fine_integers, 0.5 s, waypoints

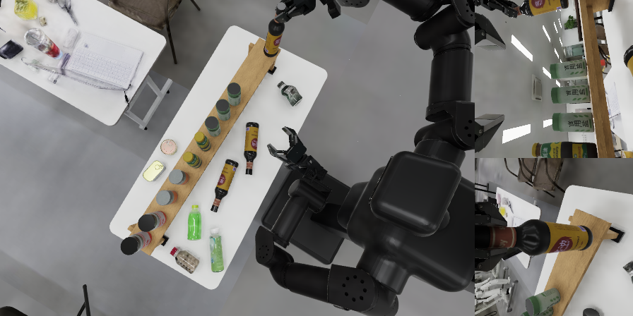R 582 -435 382, 59 33 -74, -47 88 3, 30. L 377 -82 254, 97 -21 15, 20 98 10, 84. Camera 397 176 1124, 7 -12 -99, -86 -51 0
58192,-43472,38220,-5667,23466,2550,3013,37672,-8171,25440,2238,13991,-921,8426

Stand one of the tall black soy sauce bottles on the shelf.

60352,-43587,36220,-8557,22353,3543,795,37671,-8241,25505,2178,13987,-970,8464
